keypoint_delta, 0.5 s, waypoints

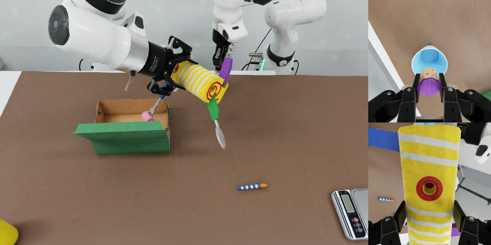R 13 531 545, 68 66 32, 44 -71 55, 68. L 133 732 806, 0 100 0, -38 0 -93, 30. Camera 896, 0 81 59, 100 0 0

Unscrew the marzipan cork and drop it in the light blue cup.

R500500500518472522482529477 L492524502511499527492499472
